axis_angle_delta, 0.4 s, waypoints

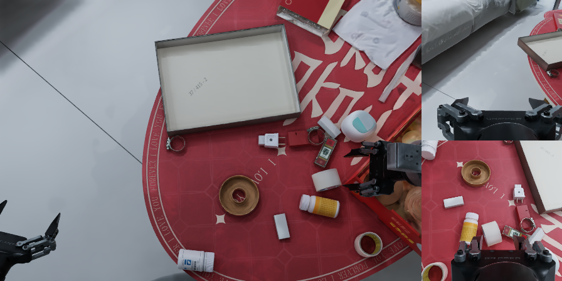R 354 -260 117, 13 38 -92, 99 -10 10, 53. L 299 330 129, 77 -22 -59, -25 -97 3, 104. Camera 163 4 1101, 25 -1 -97, -2 -100 0

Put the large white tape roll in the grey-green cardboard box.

right position: 0.1 1.1 -4.4; rotation: -0.41 0.26 0.88 20.8; gripper: 5.3
